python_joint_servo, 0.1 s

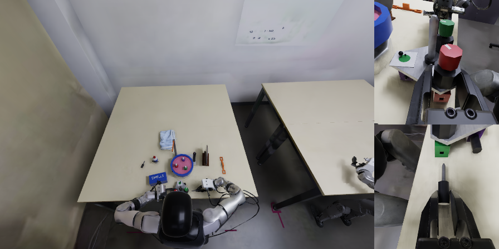R joints -71 -67 117 15 58 -44 46, 205 -106 15, -12 83 -55, 99 16 2, 14. L joints -25 72 -71 -9 -47 -36 -29, 179 44 53, 17 -97 -20, -98 -18 3, 29. Camera -65 -41 1072, 62 1 -79, 0 -100 -2
right.servo_j([-1.238, -1.168, 2.047, 0.263, 1.007, -0.763, 0.803])
right.gripper.move(0.014)
left.servo_j([-0.438, 1.261, -1.231, -0.149, -0.826, -0.626, -0.504])
left.gripper.move(0.029)

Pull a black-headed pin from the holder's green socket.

right.servo_j([-1.149, -1.298, 2.009, 0.384, 1.118, -0.991, 0.927])
right.gripper.move(0.000)
left.gripper.move(0.000)
